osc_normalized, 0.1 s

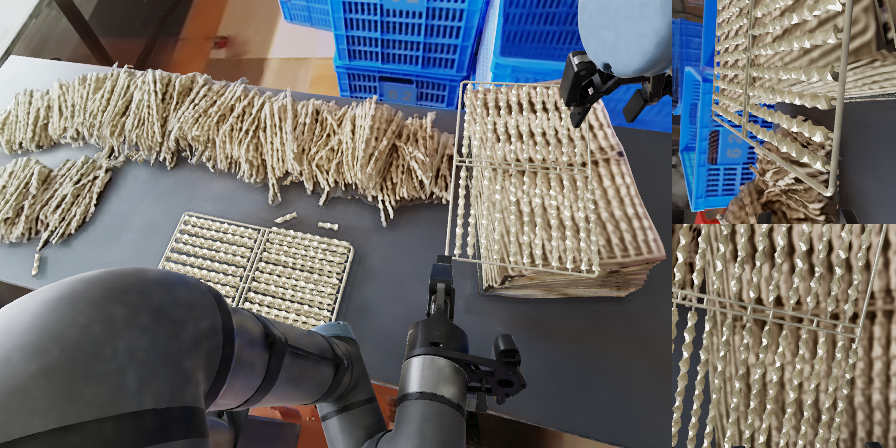R 474 -206 325, 0 -1 -100, 23 -97 1, 60. L 305 -54 156, 92 -1 -39, -39 -13 -91, 36. Camera 72 -6 761, 42 19 -89, 21 -97 -11

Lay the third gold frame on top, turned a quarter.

[-0.002, -0.001, -0.004, 0.000, 0.000, 0.000, -0.41, 0.011, -0.029, -0.044, 0.007, -0.058, -0.070, 0.16]
